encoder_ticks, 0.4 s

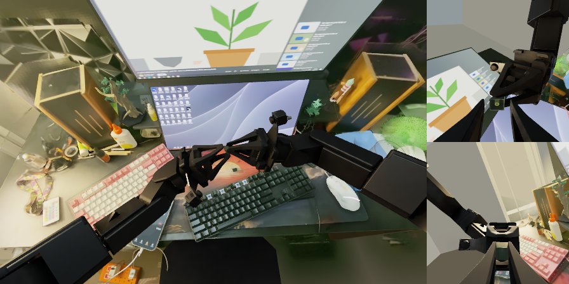R joints -29 31 60 -74 -51 63 -17, 438 -19 258, -6 97 22, 92 14 -36, 14. L joints 8 -24 -50 83 -31 26 49, 431 3 249, 26 -85 46, -24 -52 -82, 31. Torso joints 0. Base. Camera 218 24 655, 51 0 -86, -1 -100 -1
1713,2406,2729,1202,1466,2767,1857,14,2138,1779,1474,2997,1699,2344,2606,31,0,0,0,2048

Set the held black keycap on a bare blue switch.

1707,2408,2729,1202,1459,2775,1861,12,2129,1764,1481,2989,1726,2357,2632,33,0,0,0,2048
